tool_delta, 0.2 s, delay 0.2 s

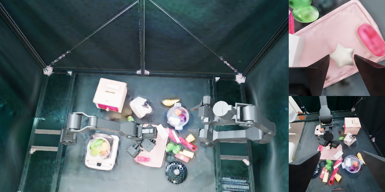R 197 1004 292, -76 64 14, 19 1 98, 86. L 0 1319 239, 29 94 -17, -66 8 -74, 47. Camera 1349, -1 93 37, 100 1 0

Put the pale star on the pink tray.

R500500500 L499499504500500500489
